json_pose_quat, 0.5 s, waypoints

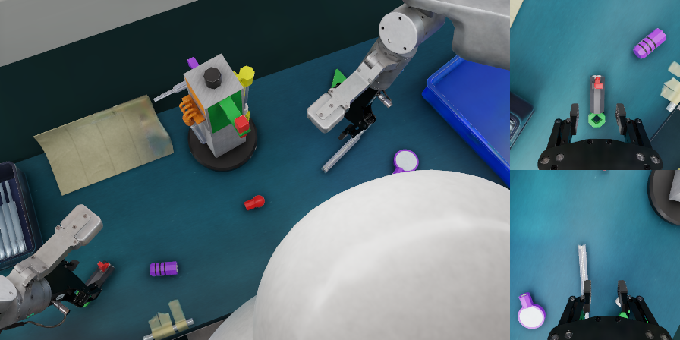R 352 -177 90, -12 36 -92, 93 36 2, 32. L 266 311 91, 16 -28 -95, -85 -52 1, 45. Camera 86 84 1034, 25 -10 -96, -37 -93 0
{"right": {"position": [0.352, -0.177, 0.090], "rotation": [0.156, -0.555, -0.809, -0.118], "gripper": 0.032}, "left": {"position": [0.266, 0.311, 0.091], "rotation": [0.084, 0.861, -0.483, 0.138], "gripper": 0.045}}

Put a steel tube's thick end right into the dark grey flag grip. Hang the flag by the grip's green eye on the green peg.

{"right": {"position": [0.327, -0.195, 0.057], "rotation": [0.111, -0.541, -0.830, -0.073], "gripper": 0.033}, "left": {"position": [0.248, 0.330, 0.056], "rotation": [0.066, 0.865, -0.485, 0.114]}}
